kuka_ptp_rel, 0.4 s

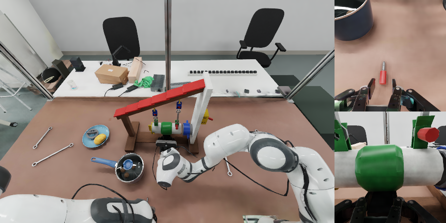R joints 20 60 48 -103 -131 93 136, 523 9 92, 95 -3 -30, -4 -100 -3, 41. L joints -52 13 -33 -148 67 142 -143, 91 120 43, 47 -1 -88, -4 -100 -1, 36. Camera 69 1 930, 63 0 -78, 0 -100 0

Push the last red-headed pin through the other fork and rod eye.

R: GRIP(1.2)
L: PTP_REL {A1 0.34, A2 2.10, A3 0.63, A4 0.71, A5 3.05, A6 -0.11, A7 -1.95}
L: GRIP(35.9)
